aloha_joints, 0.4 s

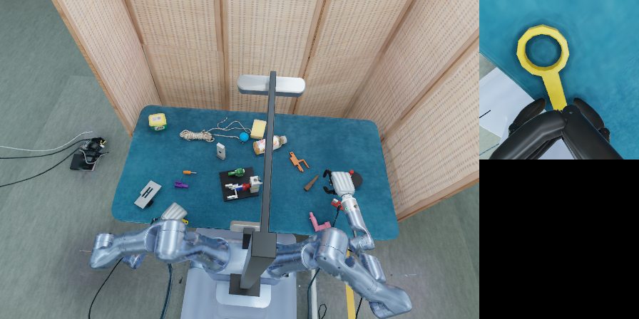R joints -25 -93 69 -104 -159 16 36, 355 -320 196, 21 70 -68, 92 9 37, 38, tips -33 97 115, -52 126 135, -52 87 95, -55 85 65, -70 83 53. L joints 5 -87 -2 -70 118 68 23, 186 321 8, -7 -24 -97, 82 -57 8, 33, tips 22 98 118, 45 121 139, 38 76 82, 48 74 63, 62 70 51. Camera -155 32 1297, 47 2 -88, 8 -100 2
[0.083, -1.510, -0.035, -1.214, 2.066, 1.180, 0.406, 0.35, 0.022, 0.098, 0.118, 0.045, 0.121, 0.139, 0.038, 0.076, 0.082, 0.048, 0.074, 0.063, 0.062, 0.070, 0.051, -0.443, -1.617, 1.213, -1.821, -2.783, 0.272, 0.631, 0.41, -0.033, 0.097, 0.115, -0.052, 0.126, 0.135, -0.052, 0.087, 0.095, -0.055, 0.085, 0.065, -0.070, 0.083, 0.053]

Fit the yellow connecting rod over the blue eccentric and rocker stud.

[0.086, -1.503, -0.038, -1.225, 2.060, 1.175, 0.411, 0.32, 0.022, 0.098, 0.118, 0.045, 0.122, 0.139, 0.038, 0.076, 0.082, 0.048, 0.074, 0.063, 0.062, 0.070, 0.051, -0.443, -1.617, 1.213, -1.821, -2.783, 0.273, 0.631, 0.47, -0.033, 0.097, 0.115, -0.052, 0.126, 0.135, -0.052, 0.087, 0.095, -0.055, 0.085, 0.065, -0.070, 0.083, 0.053]
